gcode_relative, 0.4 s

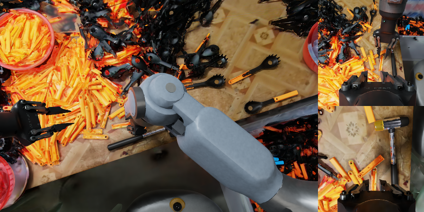R 474 177 28, -6 34 -94, -98 -19 0, 22. L 471 299 172, 20 -54 -82, -94 -34 0, 29. Camera 407 82 736, 17 0 -99, 1 -100 0

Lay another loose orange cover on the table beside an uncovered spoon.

T1 G91 G1 X-0.8 Y3.6 Z-12.8 A0.0 B0.0 C0.0 S22.0
T2 G91 G1 X0.0 Y0.0 Z0.0 A0.0 B0.0 C0.0 S30.4
